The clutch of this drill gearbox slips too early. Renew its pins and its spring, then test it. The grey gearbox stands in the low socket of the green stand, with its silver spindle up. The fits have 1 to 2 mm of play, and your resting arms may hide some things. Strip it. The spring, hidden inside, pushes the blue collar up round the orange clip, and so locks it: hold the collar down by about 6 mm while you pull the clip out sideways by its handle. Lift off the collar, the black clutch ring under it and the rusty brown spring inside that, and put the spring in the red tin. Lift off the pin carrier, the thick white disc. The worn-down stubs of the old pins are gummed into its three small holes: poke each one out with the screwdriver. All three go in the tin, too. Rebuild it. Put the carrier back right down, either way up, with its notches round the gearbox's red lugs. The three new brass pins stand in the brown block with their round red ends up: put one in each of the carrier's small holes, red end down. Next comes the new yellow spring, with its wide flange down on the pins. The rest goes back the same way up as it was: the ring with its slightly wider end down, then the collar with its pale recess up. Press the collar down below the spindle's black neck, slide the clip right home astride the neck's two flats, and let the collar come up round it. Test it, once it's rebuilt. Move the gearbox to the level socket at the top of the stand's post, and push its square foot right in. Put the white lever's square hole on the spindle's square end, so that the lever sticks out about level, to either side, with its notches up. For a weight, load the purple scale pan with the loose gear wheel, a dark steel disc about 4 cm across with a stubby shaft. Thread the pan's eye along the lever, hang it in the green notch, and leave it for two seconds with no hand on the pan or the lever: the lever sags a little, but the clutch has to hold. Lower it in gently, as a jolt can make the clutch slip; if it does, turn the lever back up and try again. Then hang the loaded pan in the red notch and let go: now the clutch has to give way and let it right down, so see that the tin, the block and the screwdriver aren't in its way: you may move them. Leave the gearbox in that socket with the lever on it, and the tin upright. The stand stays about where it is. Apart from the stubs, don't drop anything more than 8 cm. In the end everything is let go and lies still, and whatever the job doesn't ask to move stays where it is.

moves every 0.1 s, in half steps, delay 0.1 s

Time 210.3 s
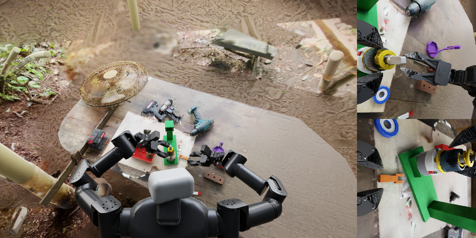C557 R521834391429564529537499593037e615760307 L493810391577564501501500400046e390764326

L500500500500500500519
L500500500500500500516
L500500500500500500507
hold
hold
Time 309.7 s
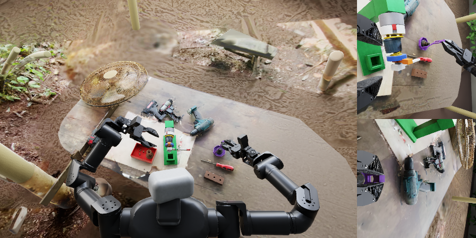C557 R574801406455557569584500554014e627725288 L474786396581557487484500401058e389761327

R496492502
R496494502
R496494504
R496494504
R496492504
R498490504
R498492504
R498492504
R498492504
R498492504
R498492504
R498494504
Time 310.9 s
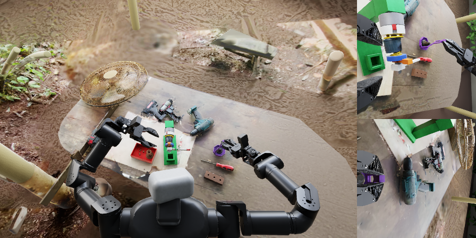C557 R574800406455557569584500554014e627724288 L474786396581557487484500401058e389761327

R498496502
hold
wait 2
R494498500e500504500
R478494501502492504490e500512502
R458488500504480506490e500526506
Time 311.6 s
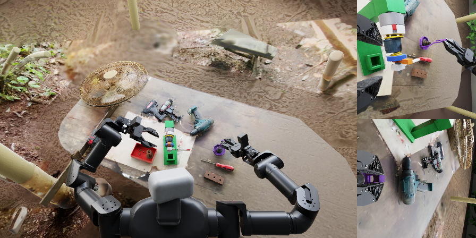C557 R573799407454556569583500556014e627725288 L474786396581557487484500401058e389761327

R444484499504472508490e499538512
R432478498507464510490e497546518
R417476493507458510490e494552528
R411478487504454508490e490552537
R409476481504450504490e485550547
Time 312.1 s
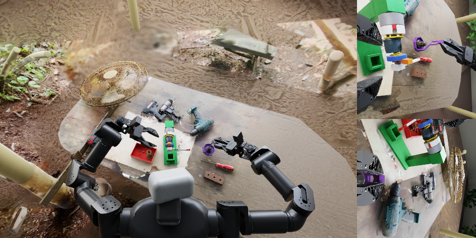C557 R555795404430550552561503579014e626735293 L474786396581557487484500401058e389761327

R413476477506448500490e481544555
R418478472504448498490e477536559
R428482470502448494490e473528564
R440484471501452490490e471518564
R453486475501460490490e473510558
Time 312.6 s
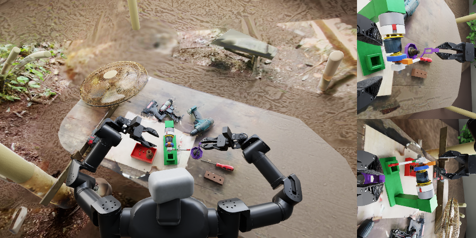C557 R534790395415551515517500598014e621744306 L474786396581557487484500401058e389761327

R467488480501466490490e477504547
R479494485499476490490e480502537
R488496495500486494490e487500523
R494498498e495500510
hold
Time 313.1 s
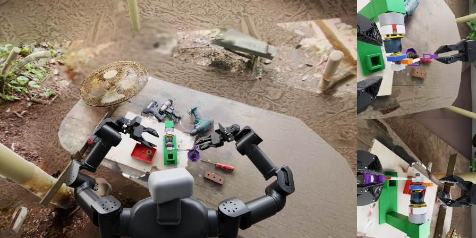C557 R528788391418557496494499600014e617746315 L474786396581557487484500401058e389761327

hold
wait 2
R490506499498502500490
R478508497498504500490
R468508492498504502490
R475506491
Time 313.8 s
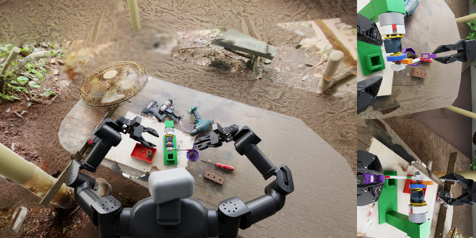C557 R525789391418557497496500600014e616746316 L474786396581557487484500401058e389761327

R478502493
R474498495
R466494494
R468496496
R468496496
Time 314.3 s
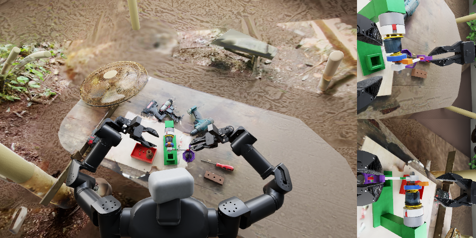C557 R519789390418557497497500600014e615747318 L474786396581557487484500401058e389761327

R468496496
R466494496
R468494496
R480496495
R484496497
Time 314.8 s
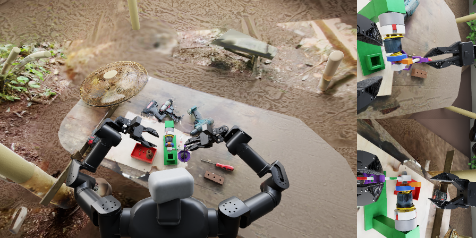C557 R512789390418557497497500600014e613748320 L474786396581557487484500401058e389761327

R480498497
R476496495
R478496495
R482496497
R482496497
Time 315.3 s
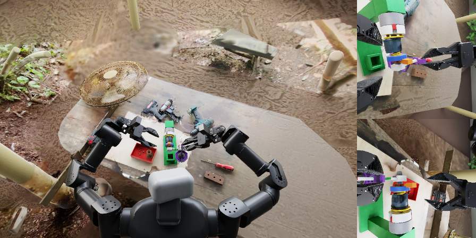C557 R508788389418557497497500600014e611749322 L474786396581557487484500401058e389761327

R484498497
R484498497
R486498497
R488498497
R488498497
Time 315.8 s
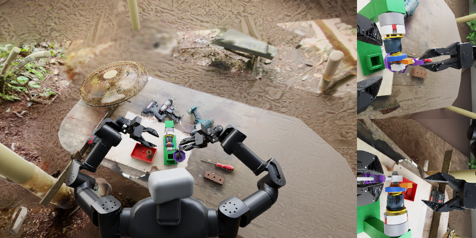C557 R505788389418557497497500600014e610749324 L474786396581557487484500401058e389761327

R488498497
R488496497
R490498499
R488498499
R488498497
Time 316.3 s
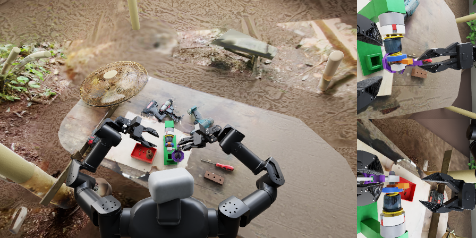C557 R502787389418557497497500600014e609749325 L474786396581557487484500401058e389761327

R490498497
R490498497
R488498499
R490498497
R494498496
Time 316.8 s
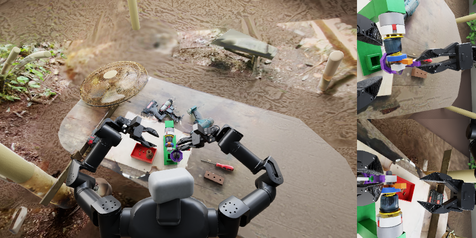C557 R500787389418557497497500600014e608750326 L474786396581557487484500401058e389761327

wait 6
R500504502
R500508502
R502510502500502500490
R502510502
R502510502
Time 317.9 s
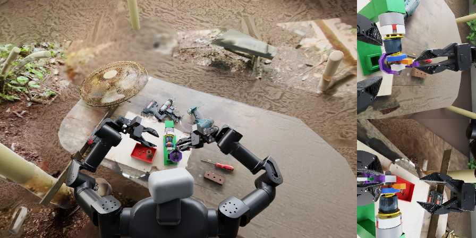C557 R499788389418557497497500600014e608750326 L474786396581557487484500401058e389761327

R502510500
R502510502
R502510502
R502510502
R502510502
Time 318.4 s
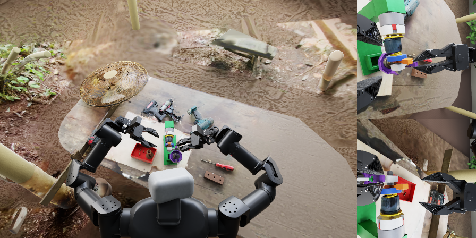C557 R499790389418557497497500600014e608751326 L474786396581557487484500401058e389761327

R502510502
R502510502
R500510502
R502508502
R502506500
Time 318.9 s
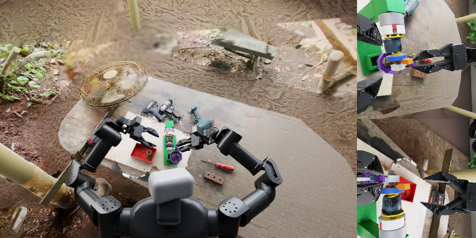C557 R499791389418557498497500600014e608751325 L474786396581557487484500401058e389761327

R502504500
R502504500
R502504500
R502504500
R502504500
R502504500
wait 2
R502502500500500498514
R502502500500500498514
R500502500500500500512
R500498500500500500505
hold
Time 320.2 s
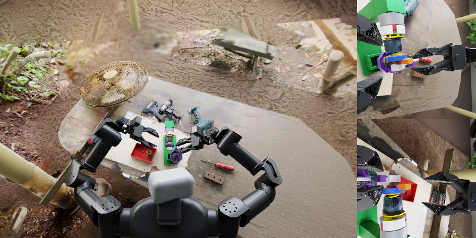C557 R500792389418557498497500600026e608751325 L474786396581557487484500401058e389761327

hold
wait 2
R518486501
R536474502
R526478507
R506490504
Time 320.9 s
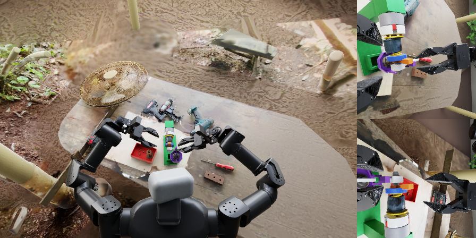C557 R504790389418557497497501600026e610750324 L474786396581557487484500401058e389761327

hold
hold
hold
hold
hold
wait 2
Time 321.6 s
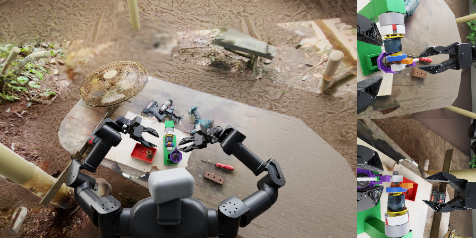C557 R504789389418557498497501600026e610749324 L474786396581557487484500401058e389761327

hold
hold
hold
hold
hold
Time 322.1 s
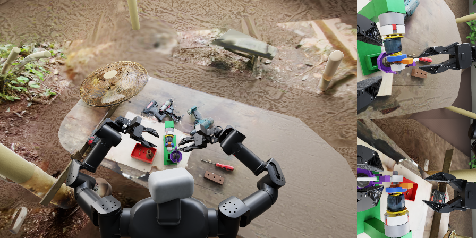C557 R504789389418557498497501600026e610749324 L474786396581557487484500401058e389761327

hold
hold
hold
hold
hold
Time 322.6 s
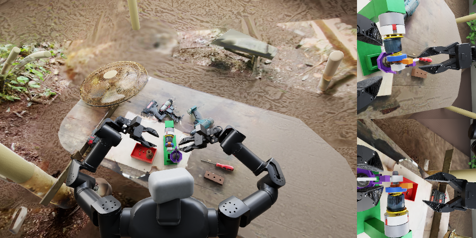C557 R504789389418557498497501600026e610749324 L474786396581557487484500401058e389761327

hold
hold
hold
hold
hold
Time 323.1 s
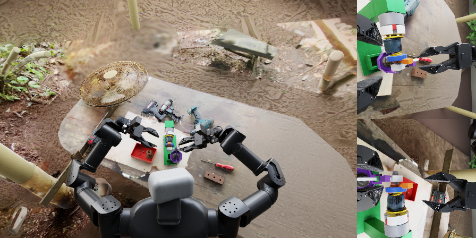C557 R504789389418557498497501600026e610749324 L474786396581557487484500401058e389761327

hold
hold
hold
hold
R496502500
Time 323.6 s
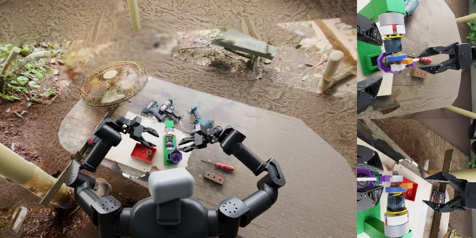C557 R504789389418557498497501600026e610749324 L474786396581557487484500401058e389761327

R492504500
R492506498
R494508500502500500500
R494510498
R494510498
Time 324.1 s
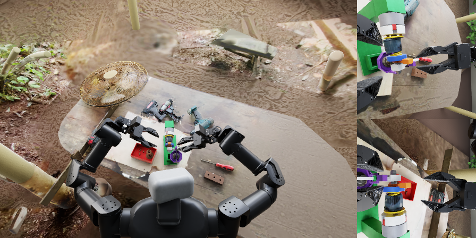C557 R502789389418557498497499600026e609750324 L474786396581557487484500401058e389761327

R494510498
R494510500
R494510498502500498500
R496508500
R494508498
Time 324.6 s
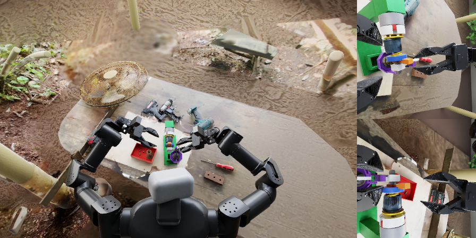C557 R500790389418557499497498600026e609751325 L474786396581557487484500401058e389761327

R494510500
R496510498
R500508500500500498474
R502506500500500498474
R502504500500500498482
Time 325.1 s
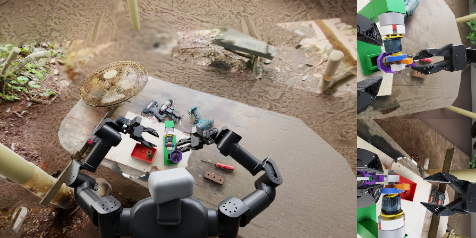C557 R499791389418557499497498600016e608751325 L474786396581557487484500401058e389761327

R502504500500500498487
R502504500500500500487
R502504500500500500487
hold
hold
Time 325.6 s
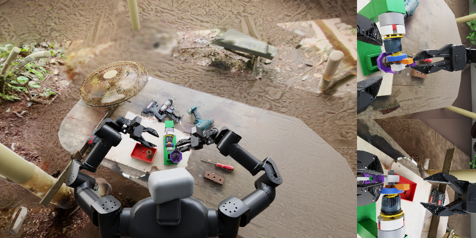C557 R499792389418557499497498600014e608751325 L474786396581557487484500401058e389761327

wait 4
R502494500
R500486500498498500490
R498478500
R496472502498496502490
R506478504
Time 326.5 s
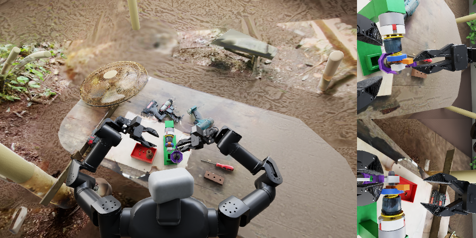C557 R500790388418558497496500600014e608751325 L474786396581557487484500401058e389761327

R518488507
R528496506
R528498504
R524496505
R522494505
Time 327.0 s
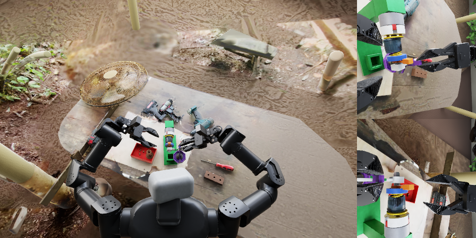C557 R505790389418557495495500600014e610750324 L474786396581557487484500401058e389761327

R518494505
R516496505
R516496503
R516494505
R512494505
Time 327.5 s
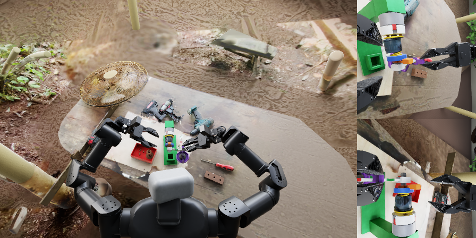C557 R510791389418557495495500600014e612749322 L474786396581557487484500401058e389761327

R510494505
R510494503
R510492503
R508492504
R506492504
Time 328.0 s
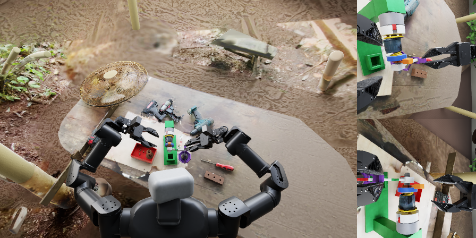C557 R513791389418557495495500600014e613749320 L474786396581557487484500401058e389761327

R506494504
R508494504
R508494504
R508492506
R506492506
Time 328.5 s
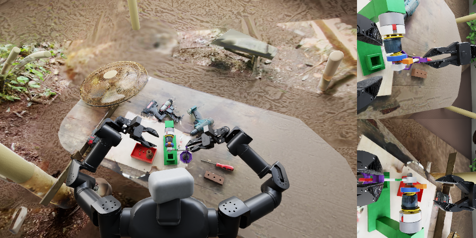C557 R515792389418557495495500600014e613748319 L474786396581557487484500401058e389761327

R508492504
R508494504
R506494504
R502492504
R500492504
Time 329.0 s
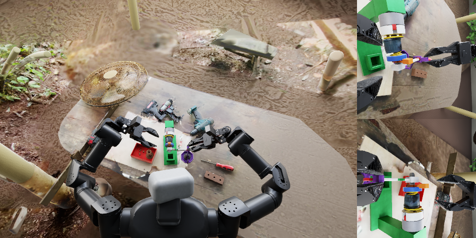C557 R517792389418557496495500600014e614748319 L474786396581557487484500401058e389761327

R498490504
R498490502
R498490502
R498492502
R496492502
R496490502
R496490502
R496490502
R496490502
R496490502
R498492502
R498496500
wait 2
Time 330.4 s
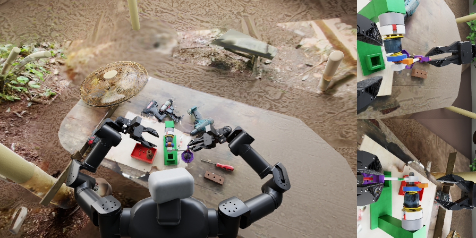C557 R517791390418557496495500600014e614748319 L474786396581557487484500401058e389761327

R498502500
R500504500
R500508500500500502490
R502512502
R502514502
R502510500
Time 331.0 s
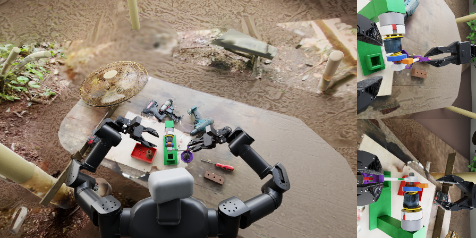C557 R517792390417556496495499600014e614749318 L474786396581557487484500401058e389761327

R500510500
R502510502
R502510502
R500510500
R500512500
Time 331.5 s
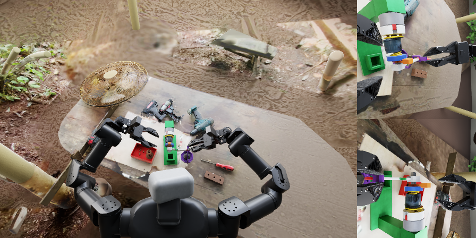C557 R517794390417556496495499600014e614749318 L474786396581557487484500401058e389761327

R500510500
R502506500
hold
hold
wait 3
R500502500500500500527
